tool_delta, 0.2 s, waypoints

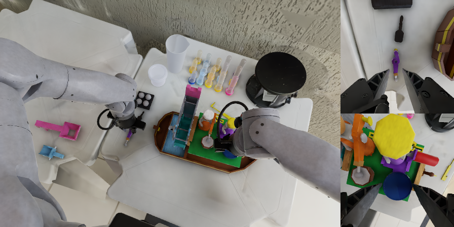R 191 720 186, 0 99 12, 100 0 -2, 68. L -161 865 286, -5 99 -15, 94 -1 -35, 30. Camera 897, 0 92 39, 100 0 0

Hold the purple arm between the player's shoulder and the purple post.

R500500500500500500499 L499499509500500500499
